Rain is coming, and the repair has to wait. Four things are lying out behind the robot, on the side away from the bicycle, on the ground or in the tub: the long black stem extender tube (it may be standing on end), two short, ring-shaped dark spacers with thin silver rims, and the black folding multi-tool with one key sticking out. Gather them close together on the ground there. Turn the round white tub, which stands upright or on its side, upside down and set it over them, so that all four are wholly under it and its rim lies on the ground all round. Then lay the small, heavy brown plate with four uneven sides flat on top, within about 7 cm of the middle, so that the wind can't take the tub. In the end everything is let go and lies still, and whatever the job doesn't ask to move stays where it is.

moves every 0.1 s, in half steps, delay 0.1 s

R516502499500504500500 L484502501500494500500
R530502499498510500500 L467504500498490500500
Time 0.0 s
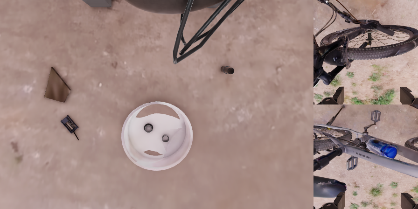C600 R573604408503588547400502502087 L428600414502586551400500504088

R572506491496522503500 L424510496496476501500
R609510486494532503500 L387514494492464499500
R655514470493546505500 L338520481490448500500
R689518455493558507500 L303524467487438498500
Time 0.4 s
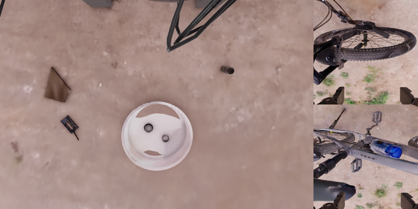C600 R580604407506589545400501510087 L420601413497587549400500495088

R709520433491564508500 L279528447487430498500
R721522417492570510500 L267530429487426496500
R721522396492572510500 L268532408487424496500
R718524381494572509500 L271532392487424494500
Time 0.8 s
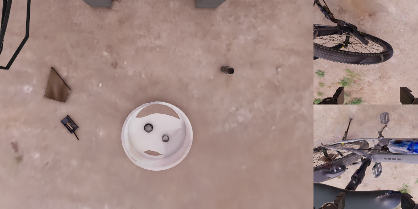C600 R604607401513591540406499535087 L395605408485590542405499468088

R709524362494572509500 L279532372487424494500
R700526348494572509500 L289532356488424492500
R687526332494572509500 L301534337490424492500
R676526319494572509500 L311534325490424492500
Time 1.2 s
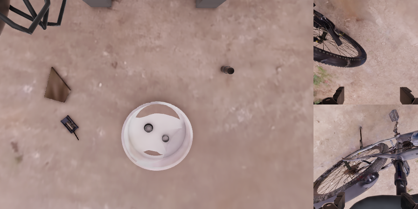C600 R629610385520593532421497561087 L368609394476592531420499440088

R659526304496572511500 L327534310492426489500
R647528294496570511500 L341532299492426489500
R629528283496570511500 L357532286492428489500
R616528277498570511500 L372532277494428489500
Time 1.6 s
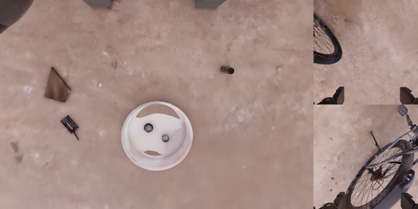C600 R650614363524594523443495582087 L346613372472594519443499418088

R598528269498570511500 L390532268494430489500
R583528263498570511500 L406532263496430489500
R563528257498568511500 L425532256496430489500
R548528253498568511500 L440532253498432490500
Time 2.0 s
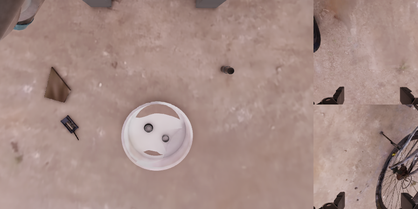C600 R662617336525596515469494595087 L332617345472596508469499405088

R530528251500568510500 L460532247498432490500
R515528249500568510500 L476532246500432490500
R495528251500568510500 L494530245500432490500
R481528249500568510500 L510530244500432490500
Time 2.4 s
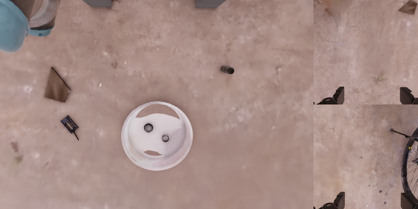C600 R667621306524597507497493600087 L326621315475597499497498400088

R461528253501568508500 L531530246502434489500
R445530256501566508500 L545530248502434489500
R428530261501566508500 L565530254502434491500
R414530264501566508500 L580530258504434491500
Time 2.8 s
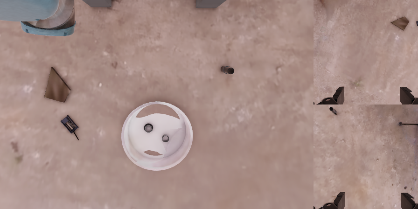C600 R663624276521598501525494597087 L328625284481598493525498403088

R397528271502566510500 L597530265505434493500
R384528277504566509500 L610528270505434493500
R368528288504566509500 L628528279505436493500
R355528297503566508500 L640528287505436493500
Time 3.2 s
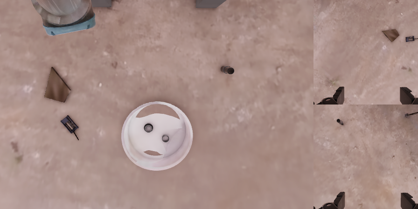C600 R652628248517598497551494586087 L339628255486599491550499414088

R341526308503564508500 L656526299505436493500
R328526316503564508500 L668526307507436495500
R316526328503564508500 L681526321507436495500
R306526340503564508500 L691526331508436497500
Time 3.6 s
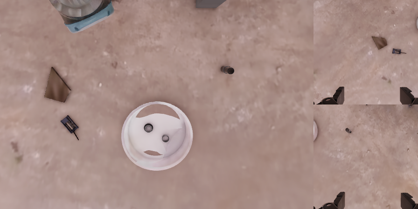C600 R634632225512599494572495569087 L357632230492599490571499430088

R296526354503564508500 L703524345508438497500
R288524366503564506500 L712524358506438497500
R279524382505564505500 L723522374506438497500
R271522395505564505500 L729522387506438497500
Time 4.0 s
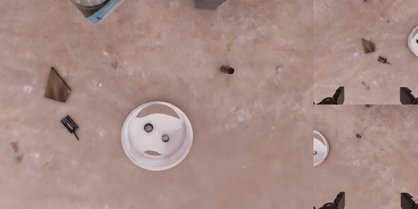C600 R610635206508599493588496547087 L380635211496600491587499451088

R266522413505564505500 L737520404506438499500
R261520426505564505500 L741520417506438499500
R274516444503560506500 L729516438506442501500
R289514459503556506500 L715514452504446501500
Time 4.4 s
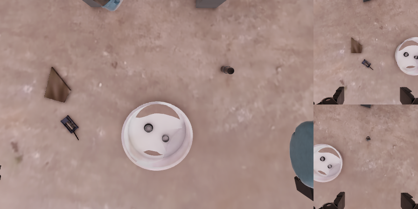C600 R582638195504600494597498522087 L408637198499600493597499475088

R331510474503544504500 L673510468504458501500
R369506483503534504500 L635506481502466502500
R415504491500522502500 L588504490502478500500
R448502495500514502500 L552502495500488500500
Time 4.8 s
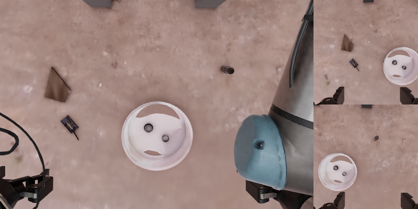C600 R561639191501600495600499503087 L431639193500600495600500494088

R473500497500508500500 L528500497500494500500
R486500499 L514500497
R494500499 L508500499
hold
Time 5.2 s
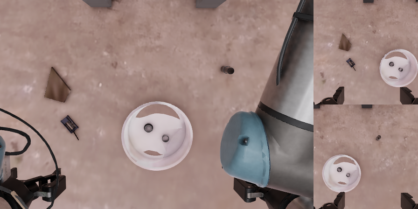C600 R556639191500600495600500498087 L435639193500600495600500498088

hold
hold
hold
hold
R495514495500500500479 L493514497500498500500
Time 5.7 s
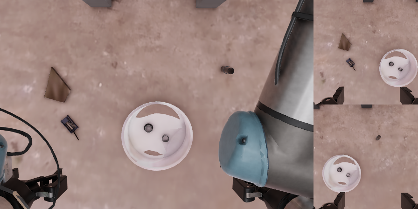C600 R556639191501600495600499498087 L436639193500600495600500498088

R490530490500500500479 L491530496500496500500
R476570480500502502479 L480570489502490500500
R464608470 L471608485502484500500
R448650461502504502490 L459650477502480500500
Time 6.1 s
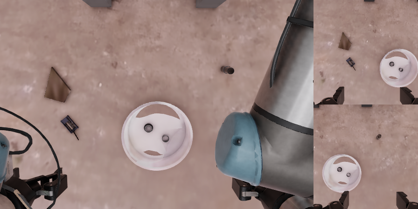C600 R554643189500600495600499497071 L435642192500600495600500500088

R438680452502506500500 L452682472502474500500
R431702446504508499500 L448704469502472502500
R427714444504508499500 L444716470502470502500
R424720443504508499500 L444722470502470502500
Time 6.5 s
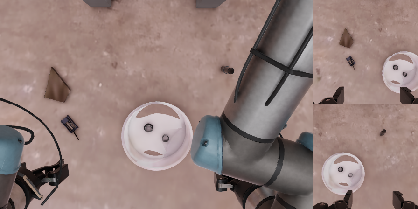C600 R547662184500600496600500495066 L429663188500600495600500510088

R424724443502508500500 L442726470502470502500
R424724443502508500500 L442728470502470502500
R424726443502508500500 L442728470504468501500
R424726443504508499500 L442728470504468501500
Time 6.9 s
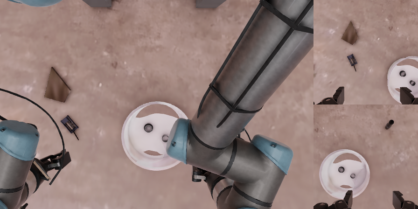C600 R538689176500600497600499491066 L422689184500600496597501522088

R424726443504508499500 L441728468504468499500
R424726443504508501500 L442728470502470500500
R424726443502508502500 L442728470502470500500
R427726444502508502500 L441728468502470500500
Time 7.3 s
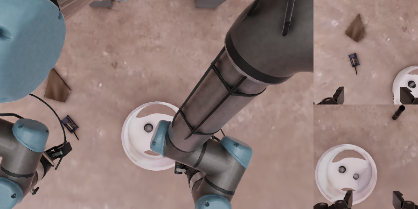C600 R529716169500600498599499488066 L416717180501600498594500535088

R429728446502508500500 L443728468502470502500
R431730447502508500500 L443730468502470502500
R436730449502508500500 L446730469502472502500
R441734454502508500500 L448730471502472502500
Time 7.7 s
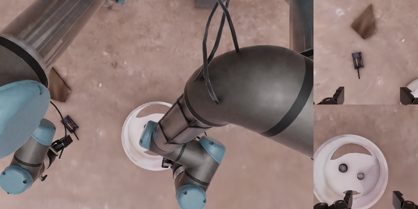C600 R520743162500600499599500485066 L409744176501600499589500546088

R445734457502506500500 L450732473502474502500
R457724467 L453732476502476500500
R467714478 L458734479502478500500
R479674488 L467720484502484500500
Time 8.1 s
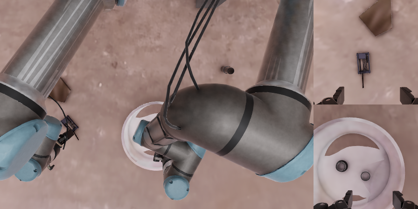C600 R514771156500600500598499482066 L403772172500600500583500556088

R489638494 L475708488500488500500
R494592499 L485668495500492500500
R498556500 L489632498
R498530500 L494586501
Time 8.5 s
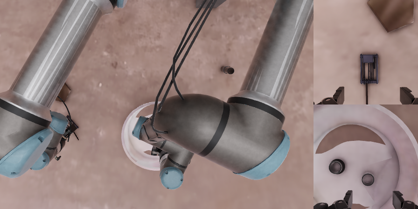C600 R512789155501600500598499481066 L400797170500600500579500561088

R500514500 L496552501
R500508500 L498528500
R500504502 L498514500
R500500502 L498506500
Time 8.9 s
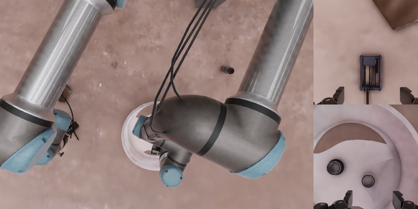C600 R512791155500600500598500481066 L399805170500600500579500561088

hold
hold
hold
hold
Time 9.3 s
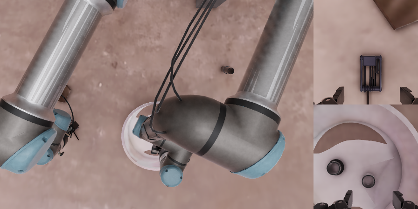C600 R512792155500600500598500482066 L399805170500600500579500561088

hold
R500496498
hold
hold
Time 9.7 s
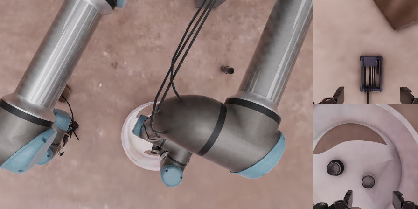C600 R512791155500600500598500482066 L399805170500600500579500561088

hold
hold
hold
R498518500 L496510509500500500489
R498534500 L489522516500500500489
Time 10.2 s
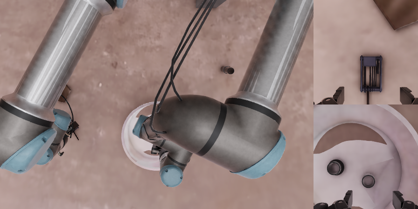C600 R512791155500600500598500482066 L399805170500600500579500561088

R494574503 L486546521500500500489
R495612505 L483570528
R493630505 L488574521500500500494
R495636505 L490568512
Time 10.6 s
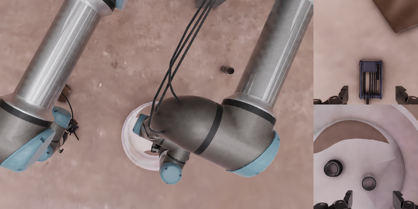C600 R511798155500600500598500481066 L397810172500600500579500561077

R497616505 L495548507500500500460
R499594504 L497530505500500500460
R498564502500502500460 L498516502500500500460
R498538502500502500460 L498510500
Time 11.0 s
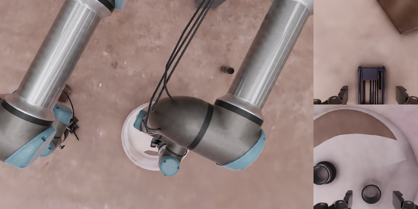C600 R511812155500600500598500481066 L397816174500600500579500561074

R498522502500502500460 L498506500500500500460
R500512502 L500504500500500500460
R500508502500500500460 L500502500500500500460
R500506502500500500460 L500502500500500500460
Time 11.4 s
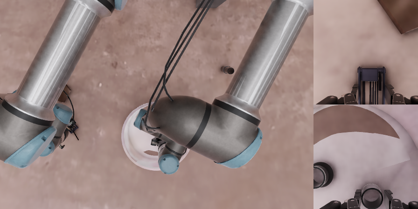C600 R511815155500600500598500481037 L397817174500600500579500561046

R500500500500500500466 L500500500500500500460
R500500500500500500466
R500498500500500500466
hold
R500484502
R500470502
R500430500
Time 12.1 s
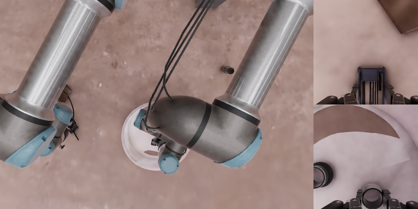C600 R511815155500600500598500481035 L397817173500600500579500561046

R500394500
R500352502
R501318504
R506308533
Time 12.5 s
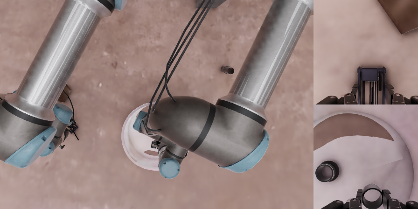C600 R511804155500600500598500481035 L397817173500600500579500561046

R513304561
R523354612
R530402653
R536460685
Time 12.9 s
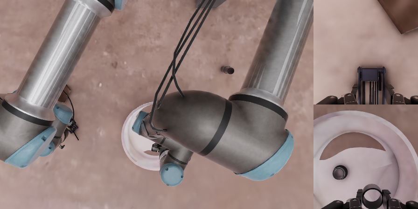C600 R512782162500600500598500481035 L397817173500600500579500561046

R539502702
R541534710
R541552712
R538580698
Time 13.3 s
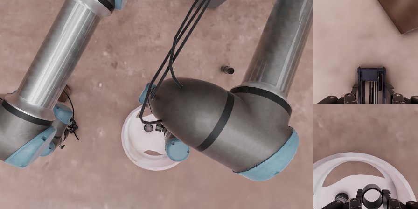C600 R516781185500600500598500481035 L397817173500600500579500561046

R537606690
R530634651
R524656618
R518648578
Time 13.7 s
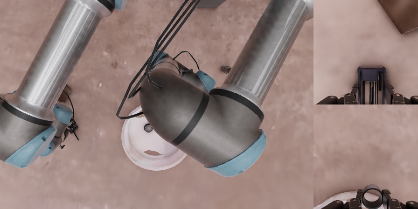C600 R520793207500600500598500481035 L397817173500600500579500561046

R513636546
R507606525
R504582513
R501552508
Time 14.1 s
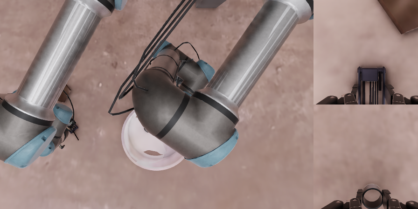C600 R522809214500600500598500481034 L397817173500600500579500561046

R501532504
R500516502
R500508502
R500504502
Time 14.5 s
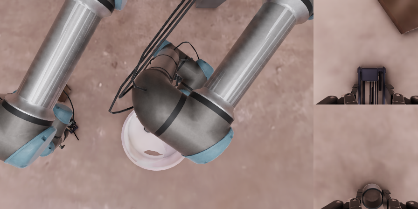C600 R522814214500600500598500481034 L397817173500600500579500561046

hold
hold
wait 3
R500498500500500500515 L500484500
R500498500500500500515 L500470500
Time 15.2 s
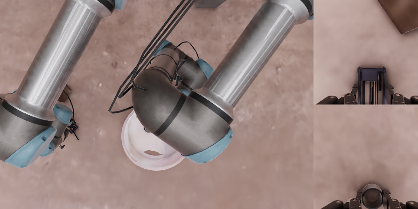C600 R522814215500600500598500481034 L397817173500600500579500561046

R500482500500500500515 L512432510500498500490
R500468500500500500515 L524398518500496500490
R516430501506498499515 L562392552500488500490
R531396504512496500500 L600396579500482500490
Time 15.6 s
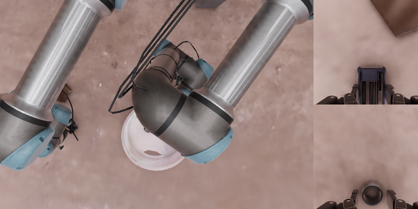C600 R522813215500600500598500481049 L398810175501600500579499562046

R582384515532490498500 L634424608500476500490
R627380528550484497500 L655448626500472500490
R670398538566478496538 L668468638498470500490
R697416545579474496538 L675480643498468500490
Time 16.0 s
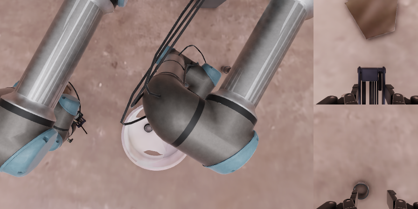C600 R530801216501599511599500484050 L412801187501600501573499569046

R715432550585472497538 L679486644498468500490
R721442551589470498538 L682490641500466500490
R712454549585472499527 L686494641500466500490
R701464544581472499512 L688496638500466500490
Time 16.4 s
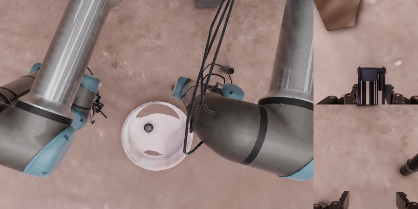C600 R556793222501590544600501496082 L433799203500600500563500578046

R655486535561480501500 L691496634500466500490
R615506528545484500500 L695496631500466500490
R570512518529490501500 L698496624500466500490
R539512511516494501500 L701496622500466500490
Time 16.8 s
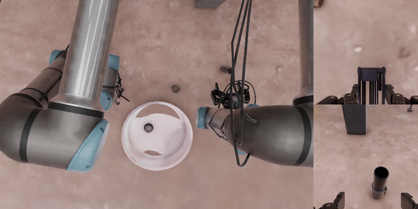C600 R575790226496574567600500506088 L457799219500600500551500586046

R520508507508498501500 L704496615500464500490
R511504502 L705498611500464500490
R504502501 L707502608500464500490
L709506606500464500490
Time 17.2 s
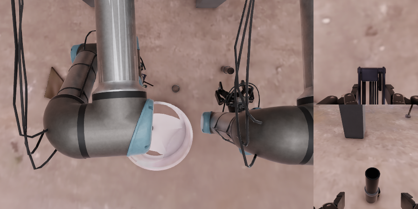C600 R579791227495571570600500507088 L481798233500600500538500592046

L695534598500466500490
L681558589500468500490
L634578567500476500490
L592590546500484500490
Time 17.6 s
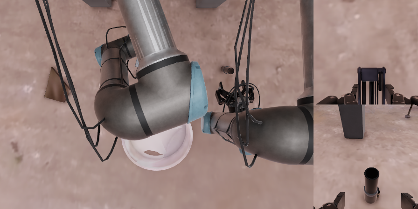C600 R579792227495571571600500507088 L505802244500600500524500597046

L554582529500492500490
L529570515
L516548507
L507530505
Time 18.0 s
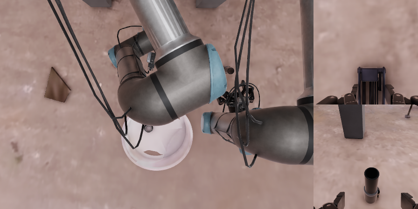C600 R579792227495571571600500507088 L513812249500600500520500598046

L504516501
L502506502
hold
hold
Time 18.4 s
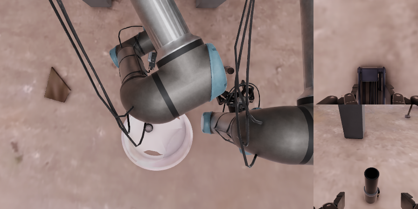C600 R579792227495571571600500507088 L514814249500600500520500598046

hold
R501508514500500500479 L502498500500498500515
R499518529500500500479 L500498500500500500515
R498538553500500500479 L500482498500500500515
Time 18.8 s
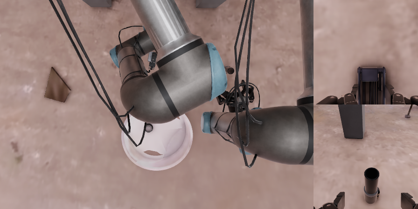C600 R579792228495571571600500507088 L514814249500600500520500598046

R497556574 L500468498500500500515
R495558574500500500490 L499424494500502500515
R496554566 L497386492
R496538547502500500460 L487352460500516500500
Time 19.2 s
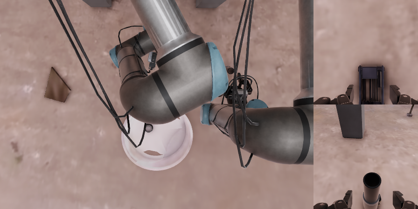C600 R579797235495571570600500507067 L514810249500600500519500598061

R499522529502500500460 L477330431500530500500
R499512516502500500460 L465344384500552500513
R500506510 L451364346500568500513
R499504506500500500460 L442394315500582500513
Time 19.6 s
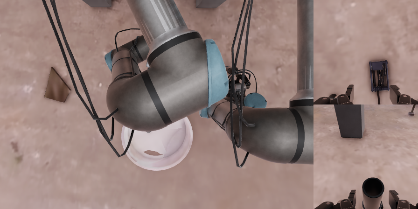C600 R579800239495571571600500507048 L512792241501600500530500595061

R501502504500500500460 L436418296500590502513
R501502504500500500471 L434434282500596500508
R500502502500500500471 L430444275500598502500
R500502502500500500471 L430448273500598500500
